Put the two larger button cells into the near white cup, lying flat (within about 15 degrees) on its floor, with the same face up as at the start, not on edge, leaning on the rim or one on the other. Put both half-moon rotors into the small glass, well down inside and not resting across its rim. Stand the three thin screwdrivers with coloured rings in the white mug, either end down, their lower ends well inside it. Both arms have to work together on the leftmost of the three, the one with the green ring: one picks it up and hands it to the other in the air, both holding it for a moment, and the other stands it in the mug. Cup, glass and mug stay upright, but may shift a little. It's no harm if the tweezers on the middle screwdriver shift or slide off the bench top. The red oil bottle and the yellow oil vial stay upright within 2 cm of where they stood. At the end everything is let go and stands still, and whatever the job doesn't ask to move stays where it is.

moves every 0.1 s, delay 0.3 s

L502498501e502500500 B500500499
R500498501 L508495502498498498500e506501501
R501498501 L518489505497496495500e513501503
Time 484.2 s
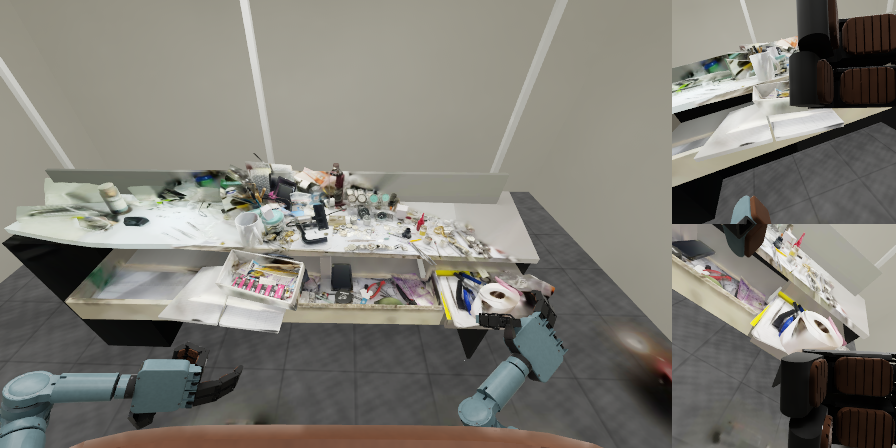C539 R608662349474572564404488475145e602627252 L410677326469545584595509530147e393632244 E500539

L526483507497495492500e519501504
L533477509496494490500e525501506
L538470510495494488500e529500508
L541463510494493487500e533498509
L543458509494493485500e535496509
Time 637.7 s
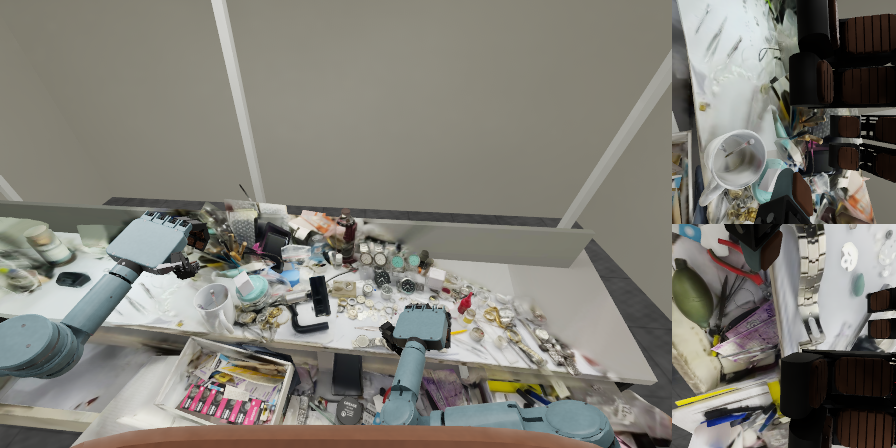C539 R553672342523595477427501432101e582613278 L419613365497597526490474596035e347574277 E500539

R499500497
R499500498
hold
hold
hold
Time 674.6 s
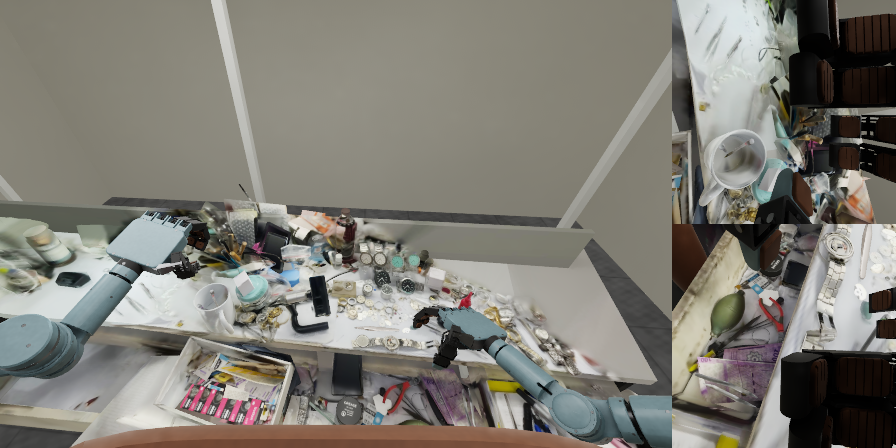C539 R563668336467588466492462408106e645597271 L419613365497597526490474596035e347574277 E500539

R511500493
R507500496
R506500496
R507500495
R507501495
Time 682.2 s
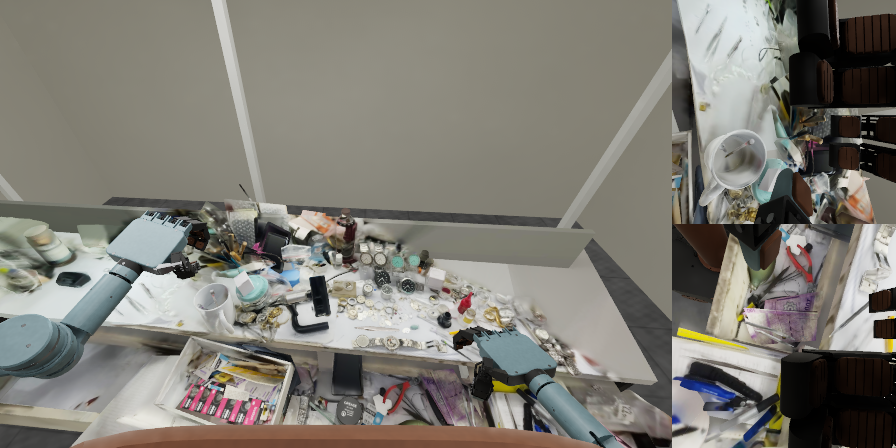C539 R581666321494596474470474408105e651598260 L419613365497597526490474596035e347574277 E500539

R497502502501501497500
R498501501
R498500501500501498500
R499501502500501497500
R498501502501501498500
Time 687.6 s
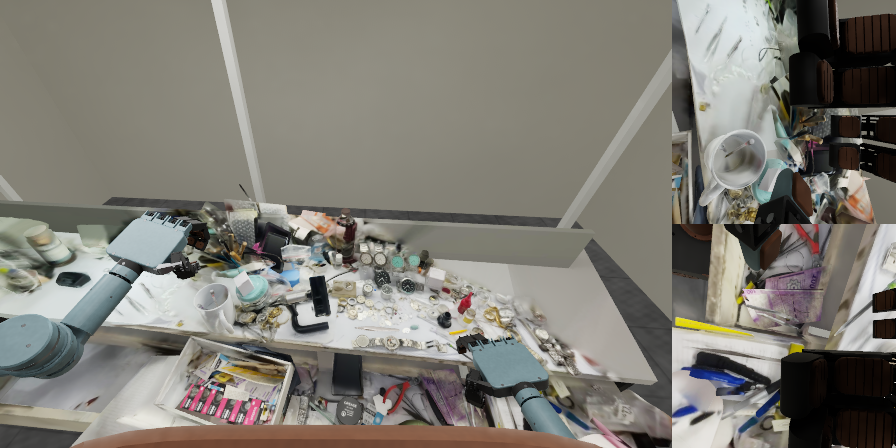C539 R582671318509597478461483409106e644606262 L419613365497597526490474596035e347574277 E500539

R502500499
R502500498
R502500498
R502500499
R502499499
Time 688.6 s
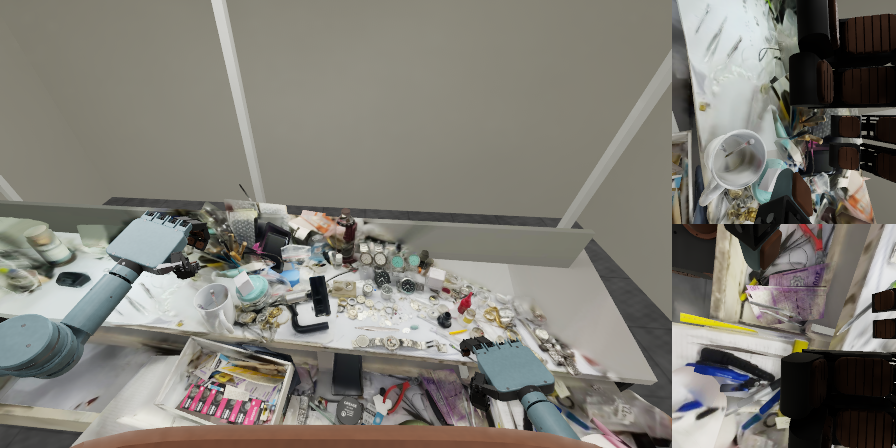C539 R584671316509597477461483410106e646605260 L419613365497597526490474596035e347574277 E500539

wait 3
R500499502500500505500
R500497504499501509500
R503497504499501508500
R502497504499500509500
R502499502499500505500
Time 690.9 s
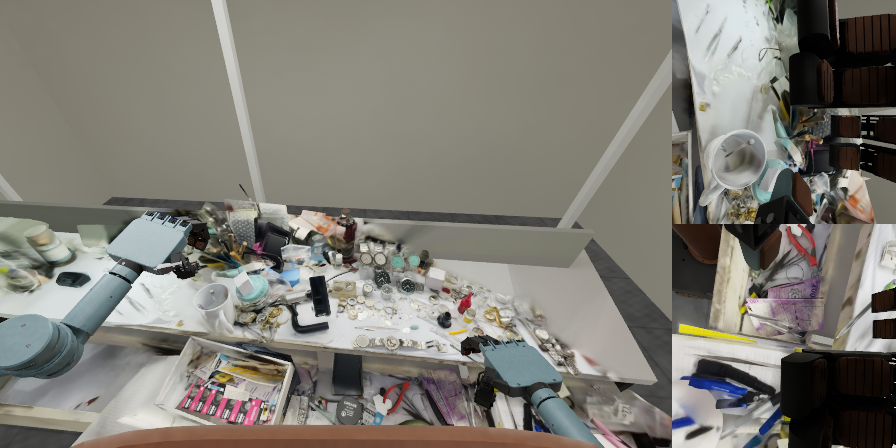C539 R585671317494597476463475410105e650601258 L419613365497597526490474596035e347574277 E500539

hold
R500501500
R500502500
hold
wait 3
R501500498
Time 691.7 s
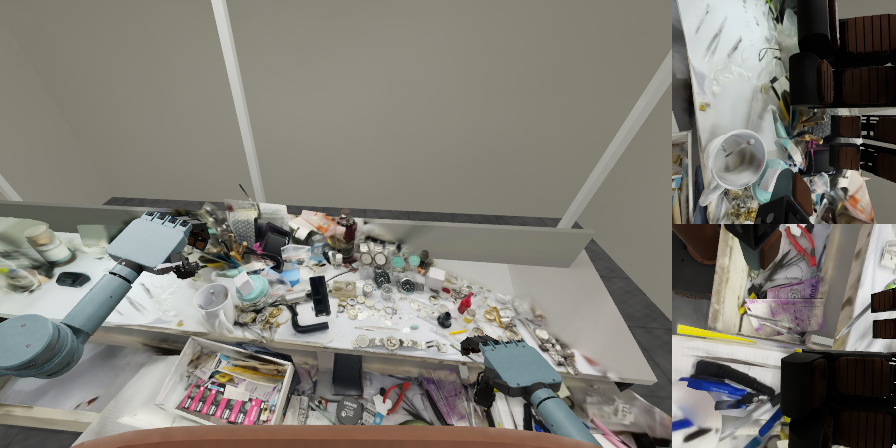C539 R585671318494597476463475410105e650601258 L419613365497597526490474596035e347574277 E500539

R502500497
R502500497
R502499498
R502500498
R502500498
R501500498
R501500499
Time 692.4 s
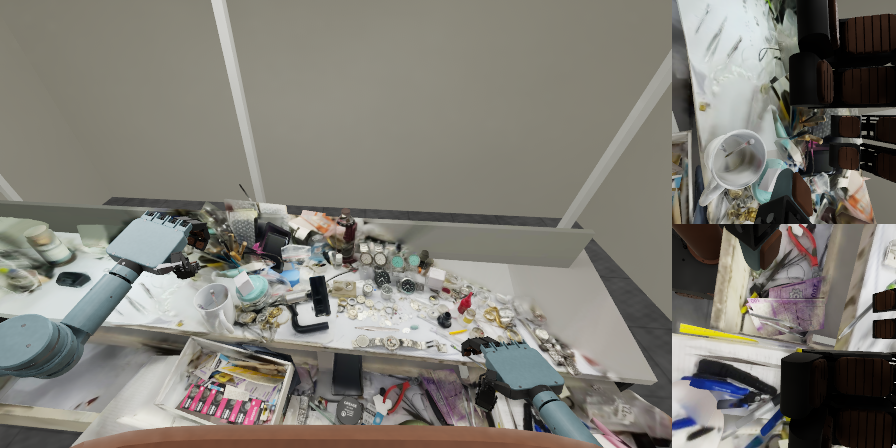C539 R585671316494597476464475410106e650601258 L419613365497597526490474596035e347574277 E500539

R502500499
R502500498
R502500498
R502500498
R502500499
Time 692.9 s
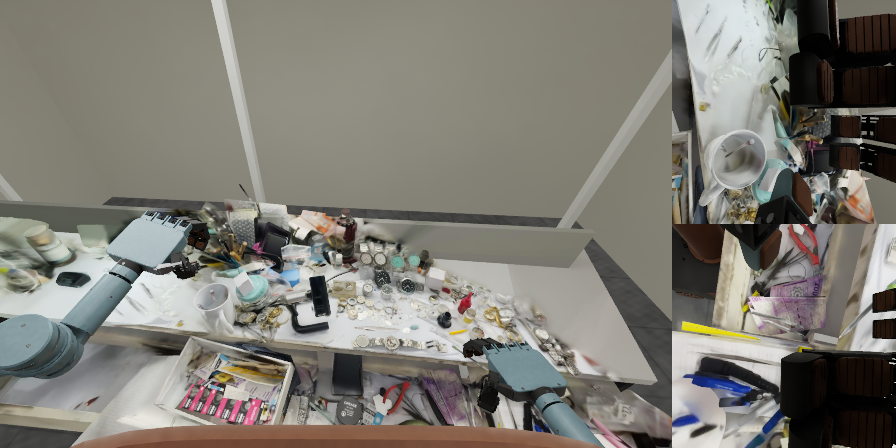C539 R586671316494597476464476410106e651600257 L419613365497597526490474596035e347574277 E500539

R502500499
R502500498
hold
hold
hold
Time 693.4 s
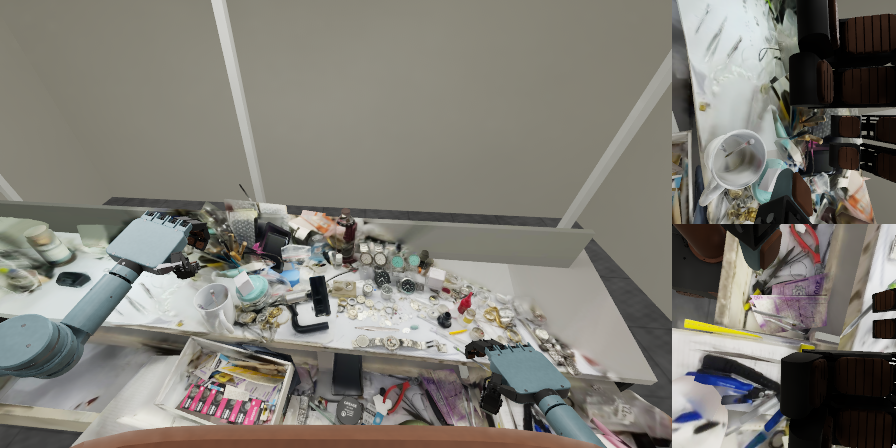C539 R587671315494597476464476410106e651600256 L419613365497597526490474596035e347574277 E500539

hold
R500497501
R501493502
R501485502
R500479501
R500474501500500501460
R500471501500500501460
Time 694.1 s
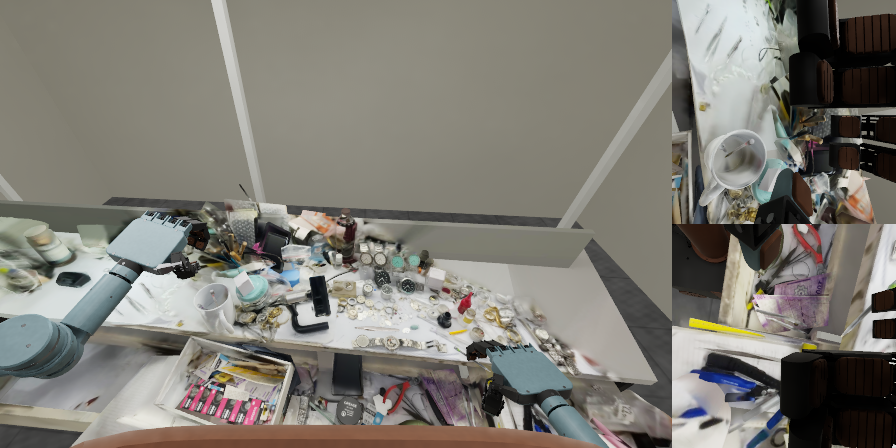C539 R587669314495597475464475410105e653598256 L419613365497597526490474596035e347574277 E500539

R500477500500500500460
R500485500500500500460
R500493500500500500490
R500498501
hold
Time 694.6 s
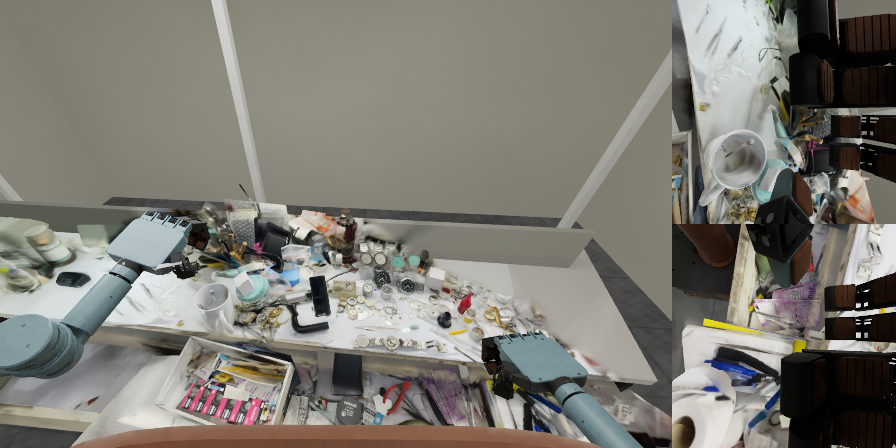C539 R587657314495597475464475410016e655595255 L419613365497597526490474596036e347574277 E500539

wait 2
R500500501501501500500e499501500
R502503505503501499500e497504501
R504507510504502498500e495507501
R507510515506503497500e492511502
R507512518508504496500e489514503
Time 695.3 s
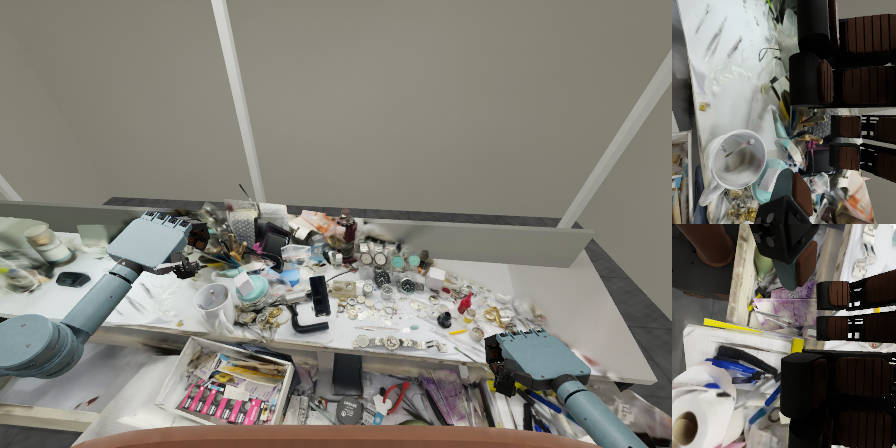C539 R588657316495597477463477410017e655596255 L419613365497597526490474596036e347574277 E500539

R508513520510505495500e485518503
R507513521511505495500e483520501
R508513521512505495500e481521500
R508512520513506495500e479522499
R507511518514506494500e476523498
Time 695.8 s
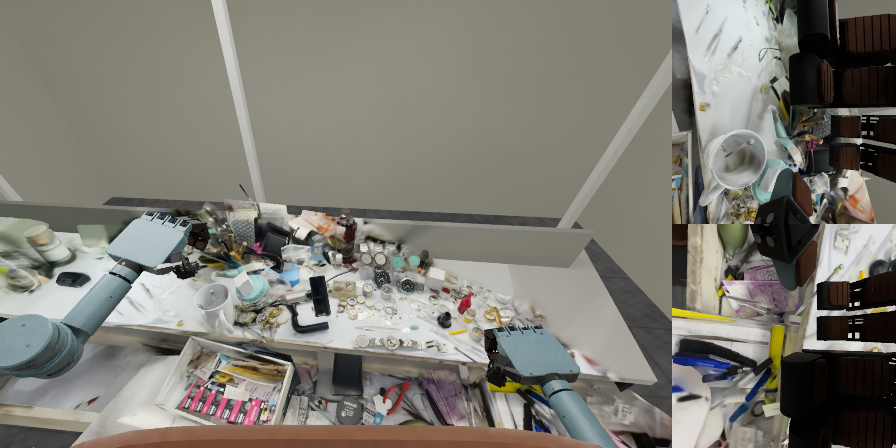C539 R593664327503600495454497411017e647604256 L419613365497597526490474596036e347574277 E500539

R504510515514505494500e475522497
R503508511513504494500e474521495
R502507507512504495500e474519493
R501507503512503495500e473518492
R499506499511503494500e473517491
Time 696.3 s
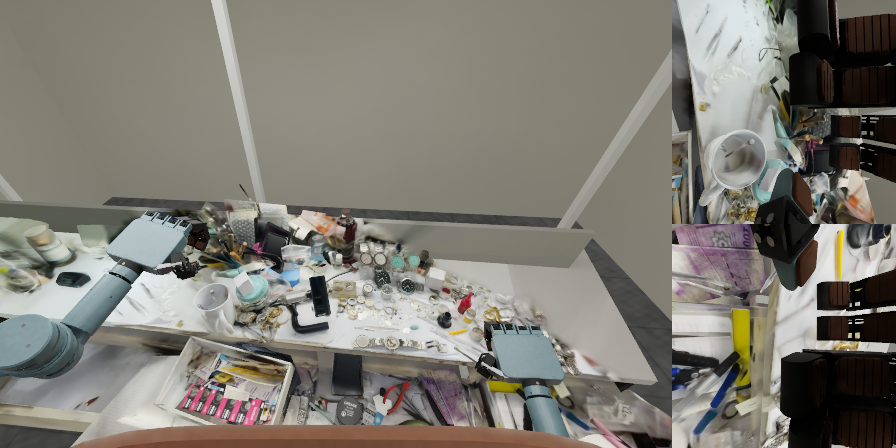C539 R596668335513598517447522418018e637614255 L419613365497597526490474596036e347574277 E500539

R498505496509502494500e474515490
R497505494508501495500e476512490
R497505493507501495500e477510491
R496504492506501496500e480508492
R496503492504500497500e484506493
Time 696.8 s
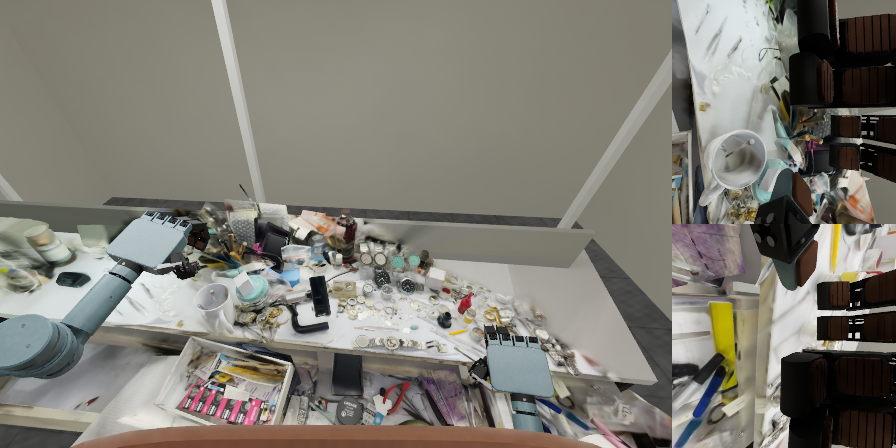C539 R597671335524591534447542426018e624622251 L419613365497597526490474596036e347574277 E500539

R496502494503500497500e489504495
R498500496e493502497
R498500498e497501498
hold
hold
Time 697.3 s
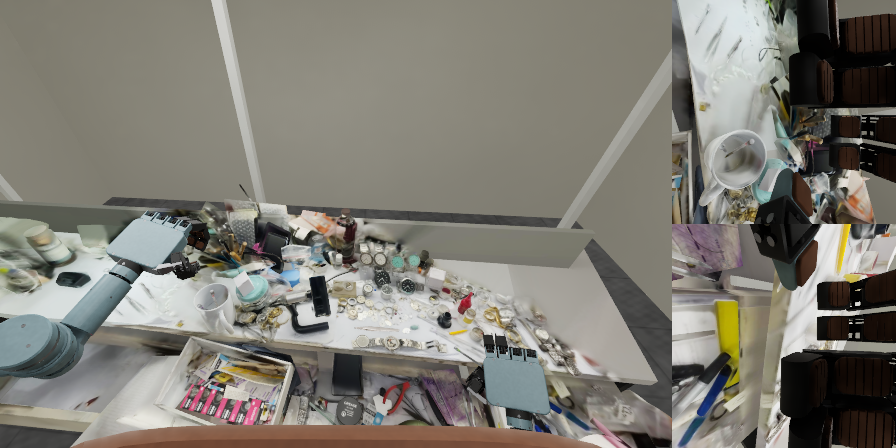C539 R595673332529587540449550430018e617625248 L419613365497597526490474596036e347574277 E500539

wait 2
R499503499
R499506499
R499507499
R499507499
R499504499
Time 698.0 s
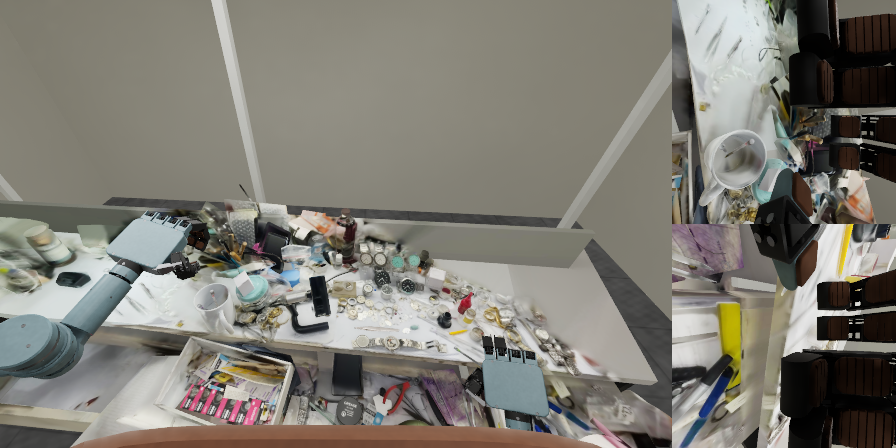C539 R595674331529587541449550430018e614626247 L419613365497597526490474596036e347574277 E500539

R498503499
R498504498500502500500
R498504498
R498503498
R499501498500505500500
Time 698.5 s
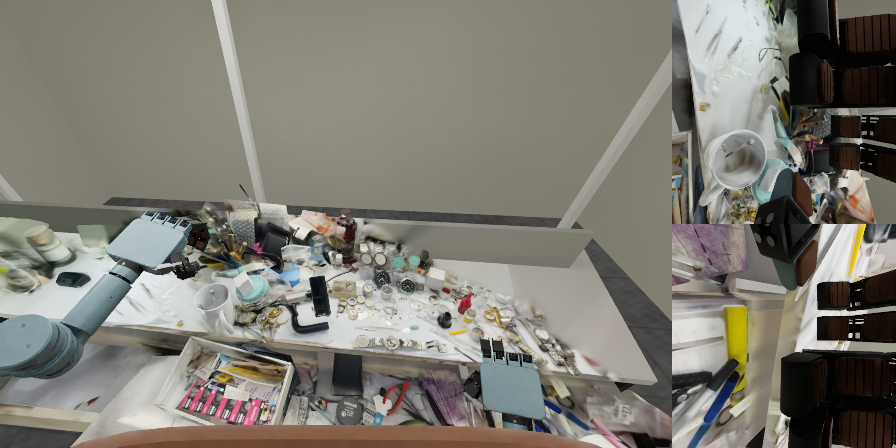C539 R595677331530587540448550430018e610627247 L419613365497597526490474596036e347574277 E500539

R498500497500508500500
R496499496500508501500
R497499497500506501500
R498500498500505500500
R498501498500506500500
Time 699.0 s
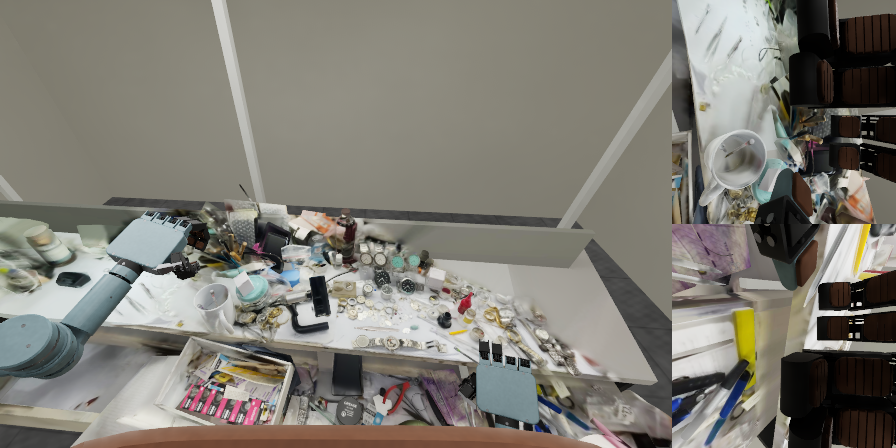C539 R594677329533587537442550436019e603628246 L419613365497597526490474596036e347574277 E500539

R497501498500506500500
R498501498500505500500
R498501498500505500500
R497501498500505500500
R497500498500505500500
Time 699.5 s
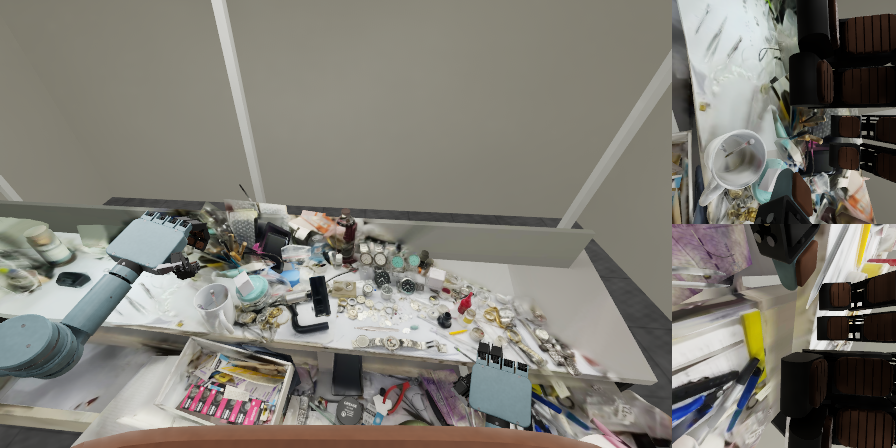C539 R593678329537587534436550442019e594628246 L419613365497597526490474596036e347574277 E500539

R497499498500505500500
R497500499500505500500
R497500499500506500500
R497499498500506500500
R497501498500505501500
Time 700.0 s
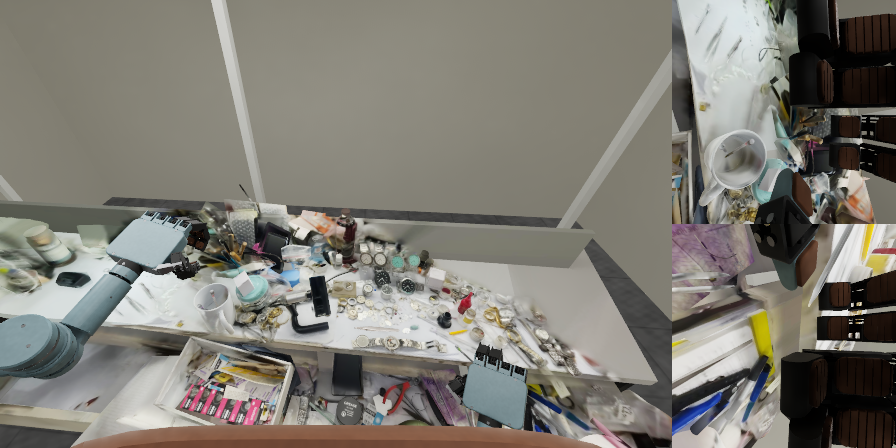C539 R592679327540587530430550448019e583627246 L419613365497597526490474596036e347574277 E500539

hold
hold
hold
hold
R501500501500498499500
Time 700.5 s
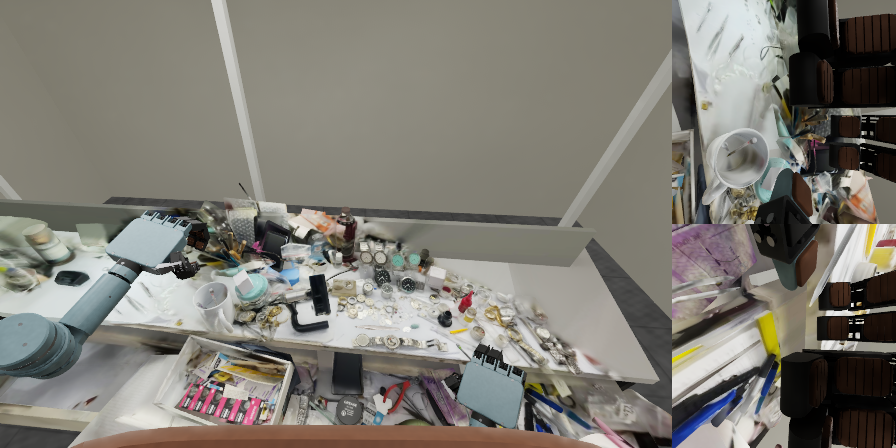C539 R591677327541587527427549453019e578625246 L419613364498597525490475596036e347573277 E500539

R501500502500495499500
R501499502500494500500
R503500502500495501500
R502500502500496500500
R502500502500496500500
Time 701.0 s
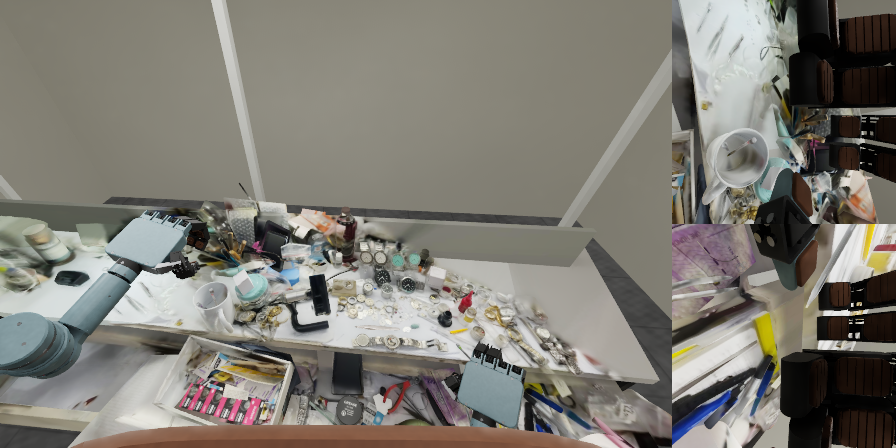C539 R591676328541587529430550449019e584626246 L419612364498597525490475596036e347573277 E500539

R501500502500496500500
R501500502501496500500
R501500502500496500500
R501501501500498499495
R501501500500500500495
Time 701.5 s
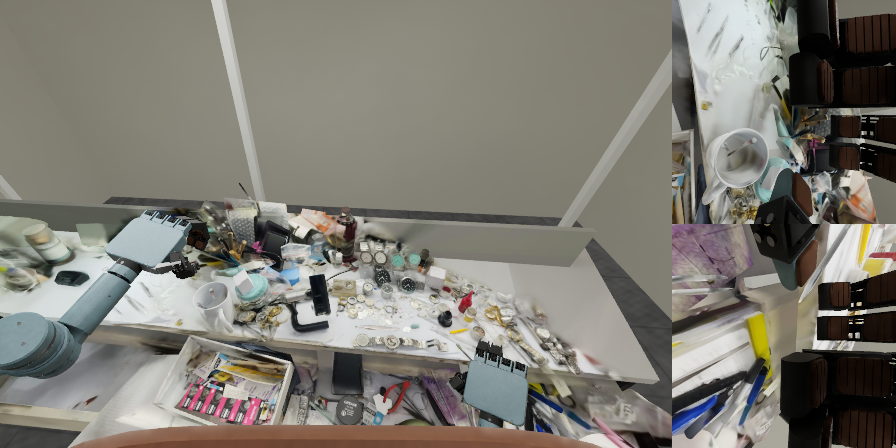C539 R592676329538587532433550444019e593628247 L419612364498597525490475596036e347573277 E500539

hold
hold
hold
hold
hold
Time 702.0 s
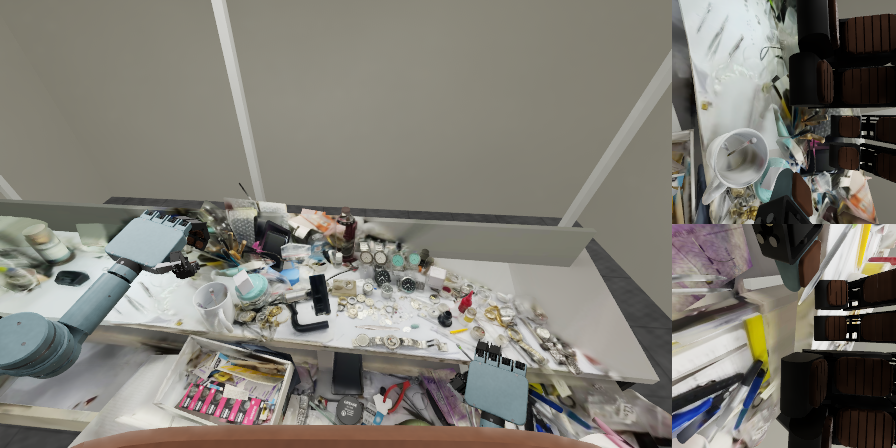C539 R592676329538587532434550444012e594628247 L419612364498597525490475596036e347573277 E500539

hold
hold
hold
hold
R499501500
R499502499
R500502499
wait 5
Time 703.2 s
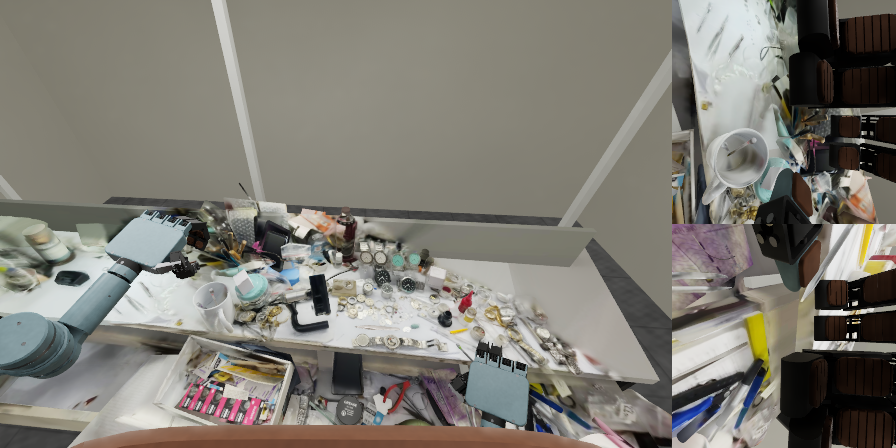C539 R592677329538587532434550444012e594628246 L419612364498597525490475596036e347573277 E500539

hold
hold
hold
hold
hold
hold
R500500500500500500495
R500500500500500500495
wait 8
R500494501
R501487502
R502475501
R501465500
